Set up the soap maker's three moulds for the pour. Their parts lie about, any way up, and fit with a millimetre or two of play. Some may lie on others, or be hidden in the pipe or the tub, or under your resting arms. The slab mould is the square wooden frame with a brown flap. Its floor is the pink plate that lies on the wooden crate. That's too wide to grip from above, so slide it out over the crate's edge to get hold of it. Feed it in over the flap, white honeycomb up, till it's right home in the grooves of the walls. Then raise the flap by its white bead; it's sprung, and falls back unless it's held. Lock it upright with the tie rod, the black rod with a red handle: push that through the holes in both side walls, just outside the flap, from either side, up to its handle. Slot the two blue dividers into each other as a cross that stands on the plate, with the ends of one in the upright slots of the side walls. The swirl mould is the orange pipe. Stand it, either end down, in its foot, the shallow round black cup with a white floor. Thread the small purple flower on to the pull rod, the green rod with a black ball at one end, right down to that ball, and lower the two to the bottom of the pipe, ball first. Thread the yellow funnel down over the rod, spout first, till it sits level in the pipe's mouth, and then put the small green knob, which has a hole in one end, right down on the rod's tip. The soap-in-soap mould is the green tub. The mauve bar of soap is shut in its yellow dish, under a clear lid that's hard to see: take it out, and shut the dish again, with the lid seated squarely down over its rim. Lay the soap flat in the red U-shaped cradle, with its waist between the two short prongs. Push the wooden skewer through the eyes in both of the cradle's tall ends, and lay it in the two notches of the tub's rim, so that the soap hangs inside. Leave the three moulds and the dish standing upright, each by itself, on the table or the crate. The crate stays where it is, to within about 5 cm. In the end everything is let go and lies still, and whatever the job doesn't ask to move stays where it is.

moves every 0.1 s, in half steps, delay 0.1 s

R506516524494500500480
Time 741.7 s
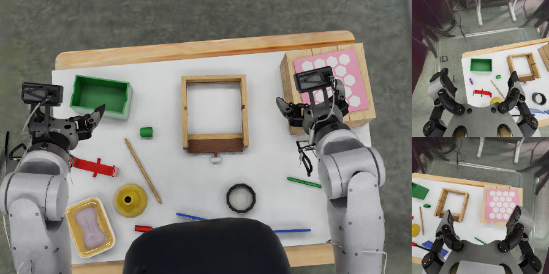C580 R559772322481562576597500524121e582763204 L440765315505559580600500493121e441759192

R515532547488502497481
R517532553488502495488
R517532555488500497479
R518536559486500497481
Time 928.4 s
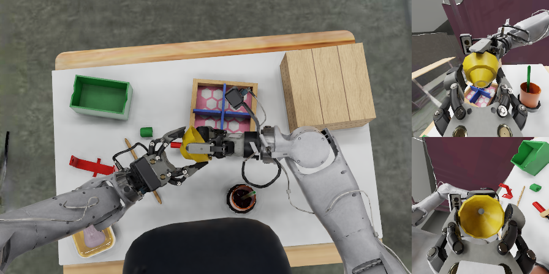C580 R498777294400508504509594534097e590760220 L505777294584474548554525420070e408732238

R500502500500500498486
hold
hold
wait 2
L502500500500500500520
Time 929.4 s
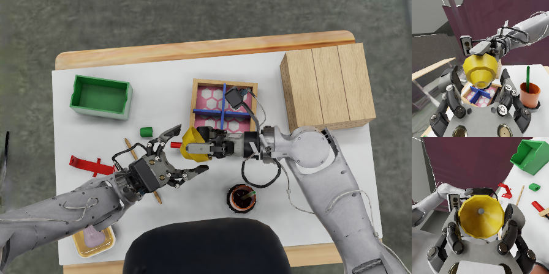C580 R498778294400509504510594534097e590760220 L504777293584473548554526420089e408732238

L475514484
L479512487
L481510489
L483510491
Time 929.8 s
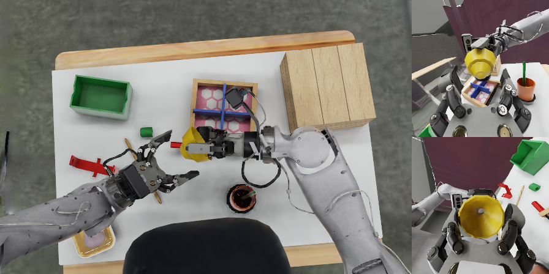C580 R498778294400509504510594534097e590760220 L499778290584473548554526420089e406731235

L485510491
L485510491
L485510491
L488510493
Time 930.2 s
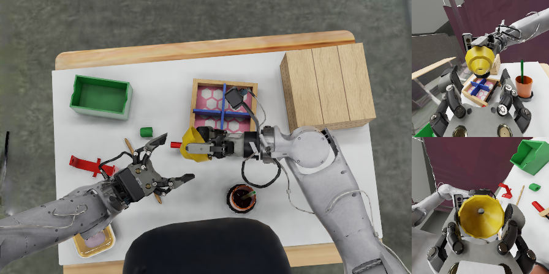C580 R498777294400509504510594534097e590760220 L497779289584473548554525420089e405731235

L492508496
L494506498
L494506498
L496506498
L496506498
L496504500
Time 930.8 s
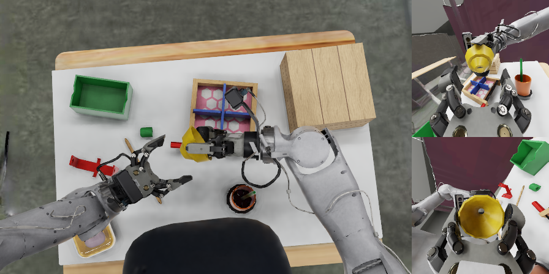C580 R498777294400509504510594534097e590760220 L496780288584474548554525420089e404731234

hold
hold
hold
hold
R511502491506498492490 L496508506488490493489
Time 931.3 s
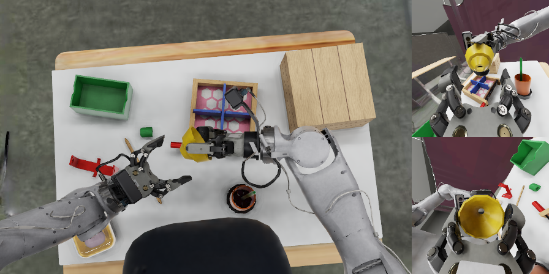C580 R498777294400509504510594534097e591760220 L495780288584474548554525420089e404732233

R519504483515494485490 L493516512477482489489
R525504482517492481490 L495518510471478486482
R525504484517492481490 L493516512473478486487
R525506482517492481490 L491518509473478486492
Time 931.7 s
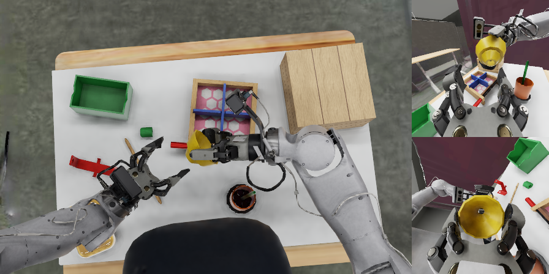C580 R501778291402519502518588543097e595758219 L493783291574477563566508425072e404734231

R525508482517492479490 L491518509473478486500
R525508482517492479490 L491516509473478486500
R523506481519492481490 L491518511473476486500
R523506481517492481490 L491518511473476486500
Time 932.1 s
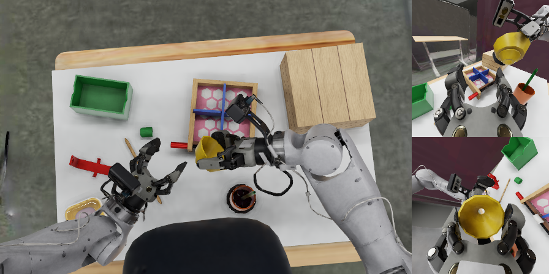C580 R506779288406534500528577557097e602756218 L490788294558486580578485440067e404737226

R525506482517492481490 L493516510471478486500
R525506482517492479490 L493514510473478484500
R525506482517492479490 L491516509473478486500
R525504482517492481490 L493518510473478486500
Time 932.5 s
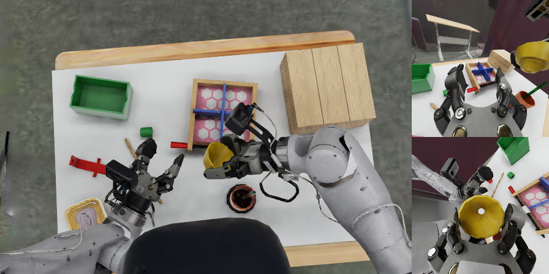C580 R511780284412547500535565568097e607753217 L487793296543499590585466459067e405739222

R525506482517492481490 L495514510473478484500
R525506482517492481490 L495516510473478486500
R525506482517492479490 L495514510473478486500
R525506482517492479490 L495514512473478484500
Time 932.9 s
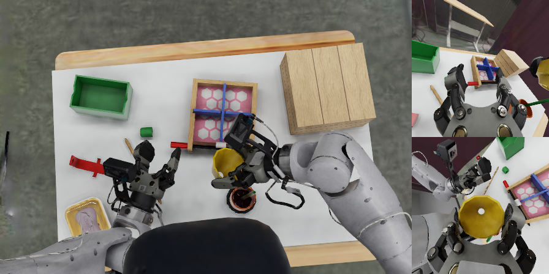C580 R515781281418557502538552576097e611751216 L485797298530512595586454479067e405740220

R525506482517492481490 L495514512473478484500
R525508482517492481490 L495514512473478484500
R525506482517492481490 L495514510473478484500
R525506482517492479490 L495514510475478486500
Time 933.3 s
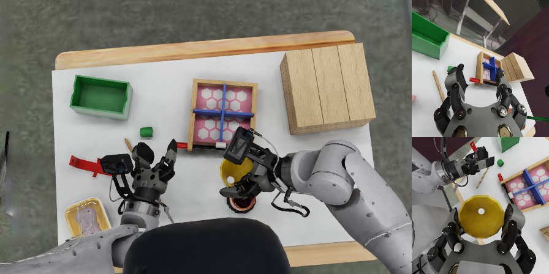C580 R521782278427568507540534585097e616747214 L482802300514532594581442508067e407743218

R525506482517494479490 L495514512475478486500
R525504482517492481490 L495514512473478484500
R525506480517492481490 L495512512473478484500
R525506482517492481490 L497512512475478484500
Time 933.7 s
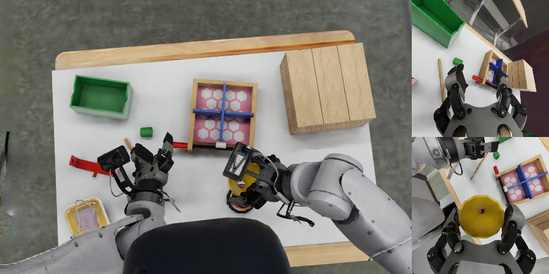C580 R525783275436576513540519590097e620744212 L479806302504548588574440530067e410745217

R523506479515492481490 L497512514475478484500
R523506481517492479490 L495514512473476484500
R523506481517492479490 L493514514473476484500
R515504487509496489490 L493514514475476486500e521506517
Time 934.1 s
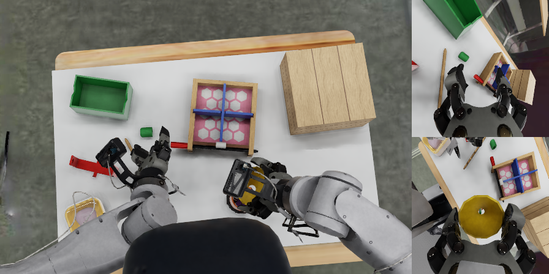C580 R530784272447582520537501593097e623740210 L478811303496565576561441554067e414747216

R506502492 L489514515475476486500e519504521
L493510518475478486500
L491512517475478486500
L491514515475476486500
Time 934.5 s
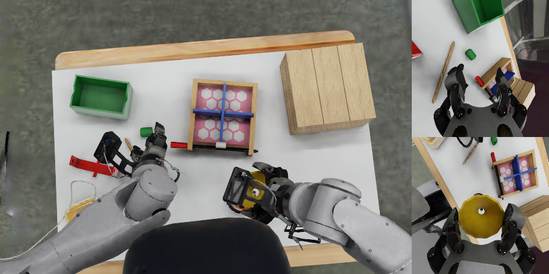C580 R531784270449583521535498594097e624739209 L475815305491580560544449574067e418749220

L489514515475476486500e518496533
L491514515475476486500e513488543
L487510521477478489500
L493512518475478486500
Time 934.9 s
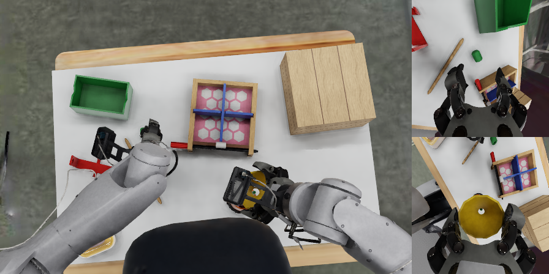C580 R531784270449583521536498593097e624739209 L473819306490591541526463589067e423749225

L491514515473476486500
L493512516477478489487e509478549
L493510516481482489487e497470552
L487506517486488495492
